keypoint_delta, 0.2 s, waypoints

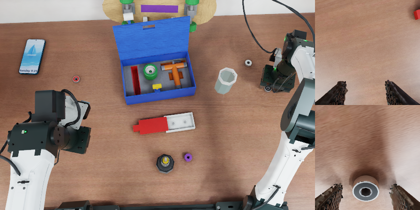R 399 874 412, 0 100 1, 96 0 -29, 49. L -229 720 187, 5 97 25, 98 0 -21, 42. Camera 891, -1 93 37, 100 1 0

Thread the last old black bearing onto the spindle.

R501504500494500501503501499 L500500500500500500500500500
